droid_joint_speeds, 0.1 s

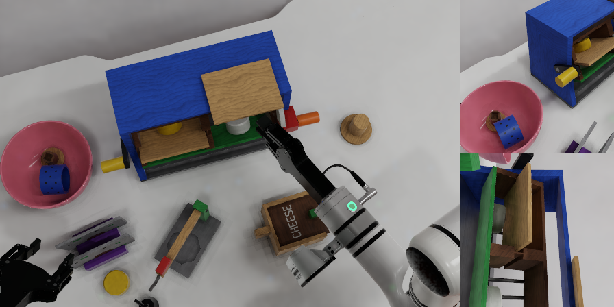R joints 64 129 -61 63 -5 -103 -92, 427 -67 172, 93 37 -4, 4 1 100, 23. L joints -40 -42 6 -102 108 21 -8, 339 273 172, 51 -43 -74, -65 -76 0, 47. Camera 179 64 947, 28 -9 -96, -30 -95 0

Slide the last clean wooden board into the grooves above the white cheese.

[0.08, -0.01, 0.04, -0.36, 0.03, 0.42, 0.03, 0.61, 0.00, 0.00, 0.00, 0.00, 0.00, 0.00, 0.00, 0.24]
